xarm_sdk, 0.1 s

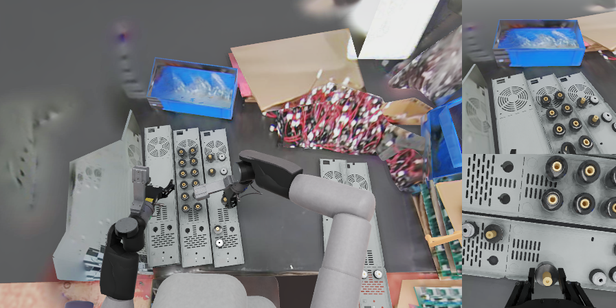R 420 -9 71, -5 25 -97, 97 22 0, 31. L 460 216 157, 79 -13 -60, -15 -99 1, 70. Camera 71 -45 1245, 41 2 -91, -1 -100 -2
right.set_servo_cartesian([419.9, -8.9, 70.8, 179.8, -15.0, 102.9])
right.set_gripper_position(373)
left.set_servo_cartesian([460.5, 215.6, 156.7, 179.0, -53.2, -8.0])
left.set_gripper_position(850)

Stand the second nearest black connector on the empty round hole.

right.set_servo_cartesian([386.9, -16.1, 70.5, 180.4, -15.2, 101.3])
right.set_gripper_position(0)
